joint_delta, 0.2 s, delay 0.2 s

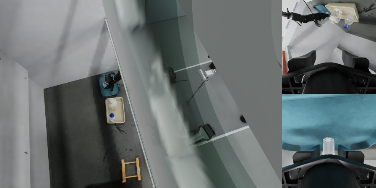R joints -6 130 -106 0 23 0, 616 -374 33, 76 -10 -65, 13 99 0, 41. L joints 8 98 -83 -82 67 66, 428 148 248, 48 -86 -20, 72 51 -47, 66. Camera 522 328 1325, -13 -37 -92, -94 33 0

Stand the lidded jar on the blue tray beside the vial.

R501473524495477504501 L500500500500500500499
